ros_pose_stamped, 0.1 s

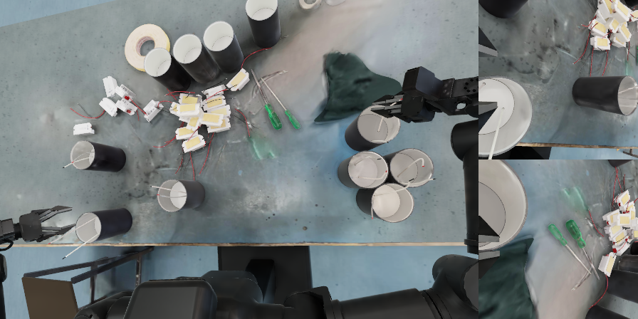R 477 -466 193, 19 62 -76, 96 -29 1, 9. L 221 499 205, 18 -62 -76, -96 -27 -1, 47. Camera 284 -228 909, 12 20 -97, -6 -98 -21
right_pose: {position: {x: 0.4772, y: -0.4657, z: 0.1930}, orientation: {x: -0.753, y: -0.561, z: -0.278, w: 0.203}}
right_gripper: {position: 0.0094}
left_pose: {position: {x: 0.2206, y: 0.4990, z: 0.2046}, orientation: {x: 0.747, y: -0.568, z: 0.277, w: 0.206}}
left_gripper: {position: 0.0474}

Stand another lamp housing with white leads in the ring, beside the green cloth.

right_pose: {position: {x: 0.4642, y: -0.4821, z: 0.1814}, orientation: {x: -0.762, y: -0.550, z: -0.277, w: 0.202}}
right_gripper: {position: 0.0000}
left_pose: {position: {x: 0.2205, y: 0.4990, z: 0.2046}, orientation: {x: 0.747, y: -0.568, z: 0.277, w: 0.205}}
left_gripper: {position: 0.0461}
